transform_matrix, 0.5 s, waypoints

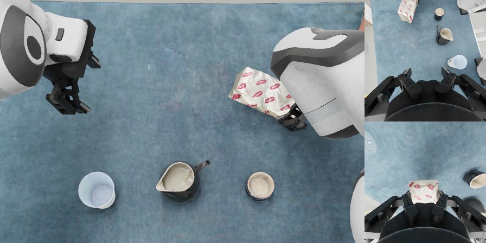R 394 -241 78, 15 30 -94, -90 44 -1, 64. L 390 163 193, -6 -34 -94, -99 17 0, 85. Camera 38 -10 1006, 33 0 -94, -1 -100 0
right matrix: -0.414 -0.898 0.152 0.394 -0.846 0.441 0.298 -0.241 -0.335 -0.005 -0.942 0.078; gripper: 0.064
left matrix: -0.158 -0.986 -0.060 0.390 -0.926 0.169 -0.337 0.163 0.342 0.003 -0.940 0.193; gripper: 0.085

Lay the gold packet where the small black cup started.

right matrix: -0.492 -0.852 0.178 0.393 -0.800 0.523 0.294 -0.298 -0.344 0.002 -0.939 0.056; gripper: 0.025
left matrix: -0.161 -0.985 -0.065 0.391 -0.925 0.174 -0.338 0.163 0.344 0.006 -0.939 0.195
